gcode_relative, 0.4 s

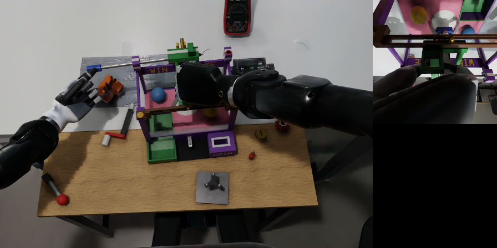R 535 -19 201, 59 2 -81, -5 100 -1, 15, tips -6 92 167, -6 133 176, -16 97 119, -34 98 119, -51 98 109. L 597 209 190, 50 -75 43, 70 5 -71, 15, tips -14 99 168, -14 141 176, 1 103 122, 22 107 121, 38 110 118. Camera 149 -7 872, 40 1 -92, -3 -100 -3

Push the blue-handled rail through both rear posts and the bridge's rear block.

T1 G91 G1 X0.0 Y0.0 Z0.0 A0.0 B0.0 C0.0 S0.0
T2 G91 G1 X1.2 Y-9.9 Z0.4 A-0.1 B-0.1 C0.2 S0.0
